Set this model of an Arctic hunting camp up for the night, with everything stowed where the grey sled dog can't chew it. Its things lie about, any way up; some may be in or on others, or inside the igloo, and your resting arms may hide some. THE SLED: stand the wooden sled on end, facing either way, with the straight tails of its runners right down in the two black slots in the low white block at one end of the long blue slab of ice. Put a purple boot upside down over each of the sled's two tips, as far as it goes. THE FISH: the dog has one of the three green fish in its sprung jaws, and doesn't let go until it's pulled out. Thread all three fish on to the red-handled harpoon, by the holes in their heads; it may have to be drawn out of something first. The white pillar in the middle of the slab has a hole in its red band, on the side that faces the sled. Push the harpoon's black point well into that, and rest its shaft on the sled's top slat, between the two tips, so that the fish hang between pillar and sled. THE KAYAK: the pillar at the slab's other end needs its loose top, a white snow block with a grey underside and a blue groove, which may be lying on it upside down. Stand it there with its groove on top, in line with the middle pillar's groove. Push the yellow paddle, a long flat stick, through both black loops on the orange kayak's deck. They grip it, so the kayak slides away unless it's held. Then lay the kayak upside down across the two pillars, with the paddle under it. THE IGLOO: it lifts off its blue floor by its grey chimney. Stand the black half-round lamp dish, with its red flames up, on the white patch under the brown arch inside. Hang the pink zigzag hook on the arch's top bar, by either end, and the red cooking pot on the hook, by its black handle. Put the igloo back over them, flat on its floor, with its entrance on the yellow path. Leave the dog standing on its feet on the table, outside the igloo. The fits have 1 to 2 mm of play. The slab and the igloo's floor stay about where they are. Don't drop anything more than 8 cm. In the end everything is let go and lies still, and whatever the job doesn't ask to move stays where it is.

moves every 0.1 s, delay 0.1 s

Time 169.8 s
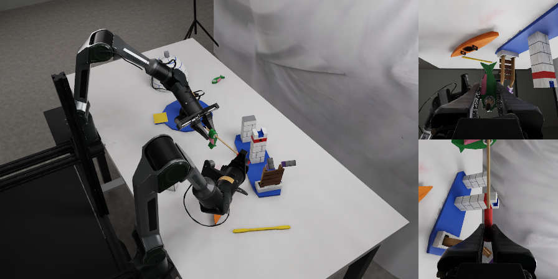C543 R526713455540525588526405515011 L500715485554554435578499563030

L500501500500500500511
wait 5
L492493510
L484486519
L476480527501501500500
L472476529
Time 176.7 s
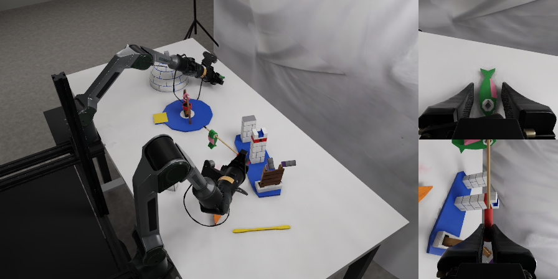C543 R526713455540525588526405515011 L508750619553564556572501431041

L499501500500499500473
L500500500500499500486
L500501499499500500490
L500501499499500500490
L500500500500500500490
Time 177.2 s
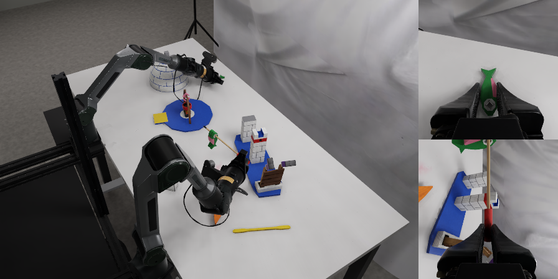C543 R526713455540525588526405515011 L508750619552564556573501432025

hold
hold
hold
hold
L500487498
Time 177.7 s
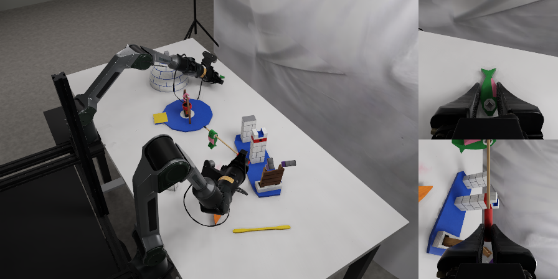C543 R526713455540525588526405515011 L508749619552564556573501432025

L500473496499499500490
L497458485492494497490
L496447473486488493490
L493444455479483490490
L490447443475481489490
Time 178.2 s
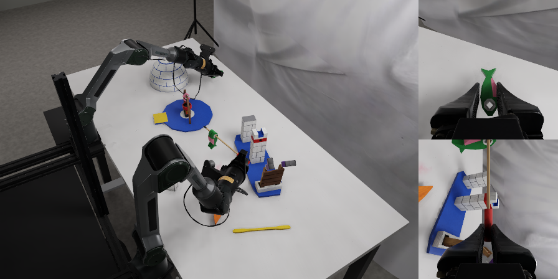C543 R526713455540525588526405515011 L506735613548569554581489442025

L486453435472480490490
L484457432470480490490
L482462429470482491490
L481466427470483492490
L481474424469485493490
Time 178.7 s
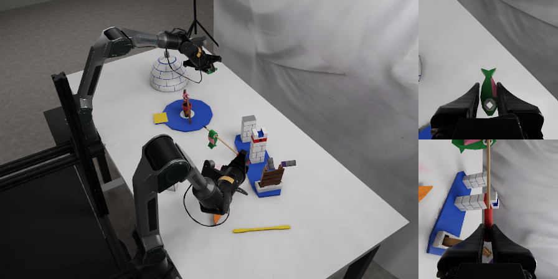C543 R526713455540525588526405515011 L499717587544582537589462476025

L482480421468486494490
L484489418467487496490
L486494417466487497490
L487499416465487499490
L488502416465487500490
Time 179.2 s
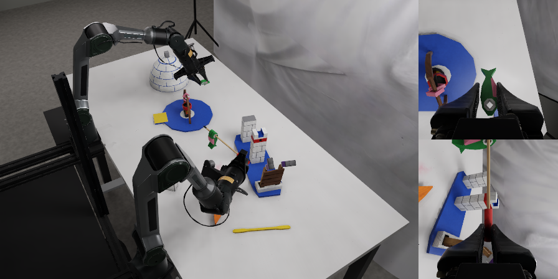C543 R526713455540525588526405515011 L492713555544590507588455514025

L489505416464486502490
L489506416464486504490
L487505417464485506490
L485503417463485508490
L485499427468486508490
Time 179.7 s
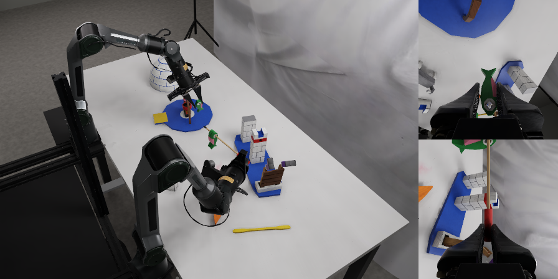C543 R526713455540525588526405515011 L487716522541587472583477550025

L487497437472488508490
L495496452481492506490
L503497464488495504490
L504497478494497502490
L503499489497499501490
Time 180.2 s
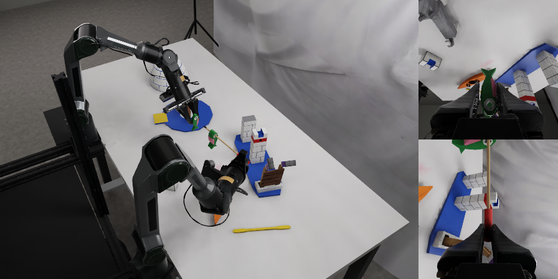C543 R526713455540525588526405515011 L485715503538581456578498563025

L503499496
L503499497
L503499497
L503499497
L502499498
L501499498
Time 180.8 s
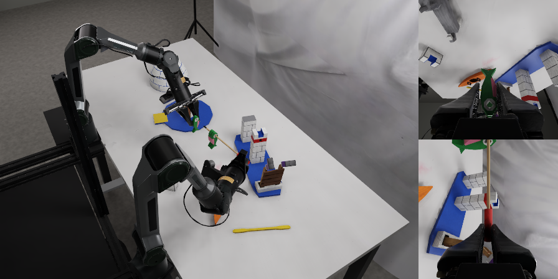C543 R526713455540525588526405515011 L486715503538581455577499563025

hold
hold
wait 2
L504500496
L508500492
L511500488
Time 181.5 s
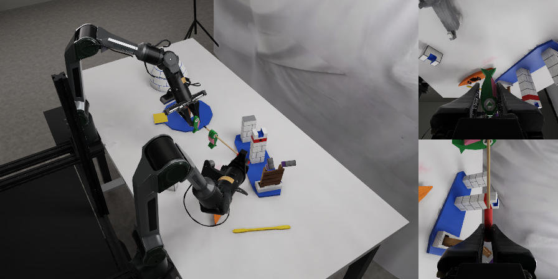C543 R526713455540525588526405515011 L487715501538581455578499563025

L512501488
L511501491
L509501493
L508501495
L507502496
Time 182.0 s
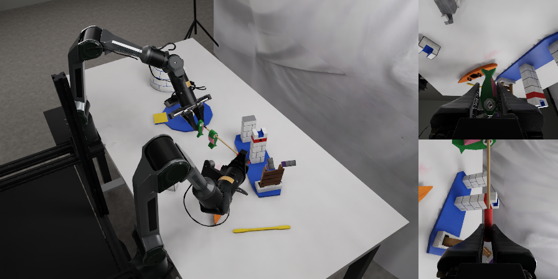C543 R526713455540525588526405515011 L491715496537580454578500563025

L507502497
L506502497
L506501497
L506501497501500499490
L506501496
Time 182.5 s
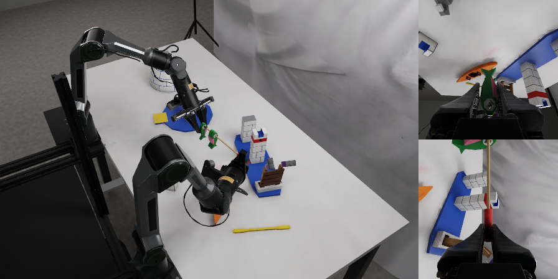C543 R526713455540525588526405515011 L493715493537580454578500563025

L507501496
L505501498
L503501500
L502501502
L501501502
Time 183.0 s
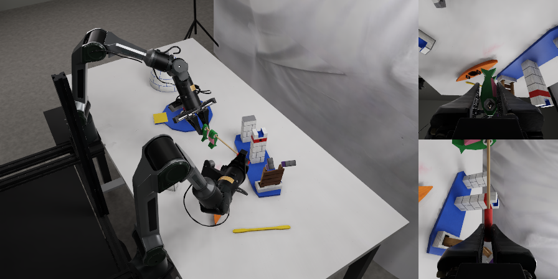C543 R526713455540525588526405515011 L494716492537580454578500563025

L501501502
L501500502
hold
hold
hold
L504500497
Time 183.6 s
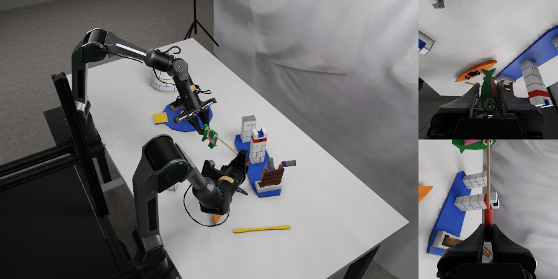C543 R526713455540525588526405515011 L494716492537581454578500563025

L508500492
L511501489500500499490
L512501488
L508501493
L504500497
